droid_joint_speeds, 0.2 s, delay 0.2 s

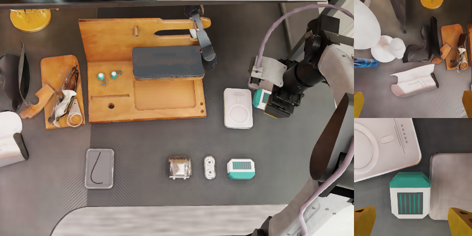R joints -14 111 78 -55 -11 -86, 357 -334 51, 8 19 -98, 95 -32 1, 68. L joints 14 76 97 -84 7 11, 271 324 314, 47 0 -88, 3 -100 1, 94. Camera 2 -4 870, 33 -12 -94, -3 -99 11

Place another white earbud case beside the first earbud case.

[0.01, 0.01, 0.02, -0.02, 0.03, 0.00, 0.27, 0.00, 0.00, 0.00, 0.00, 0.00, 0.00, 0.00]
